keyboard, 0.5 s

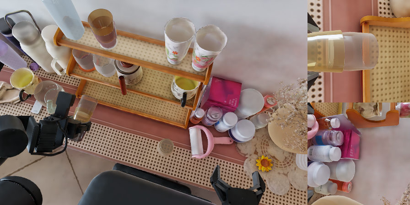R 252 636 10, 15 28 95, 99 -1 -15, 107. L -292 767 175, 11 91 40, 95 2 -30, 65. Camera 814, 0 95 32, 100 0 0

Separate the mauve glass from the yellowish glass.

L> d7 r33 w2 i27 e2 l9 x15
